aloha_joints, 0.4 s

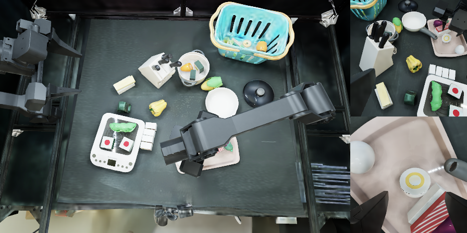R joints 23 129 114 -79 5 38, -113 -55 72, 10 -4 -99, 93 -35 11, 55. L joints -1 48 74 -67 -1 -1, 17 245 315, 7 -76 -64, -100 -9 0, 86. Camera -212 20 767, 27 0 -96, 0 -100 0
[-0.018, 0.831, 1.294, -1.163, -0.020, -0.017, 1.00, 0.407, 2.248, 1.987, -1.373, 0.090, 0.665, 0.64]

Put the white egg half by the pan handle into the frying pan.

[-0.018, 0.831, 1.294, -1.163, -0.021, -0.017, 1.00, 0.402, 2.258, 1.840, -1.219, 0.093, 0.660, 0.65]
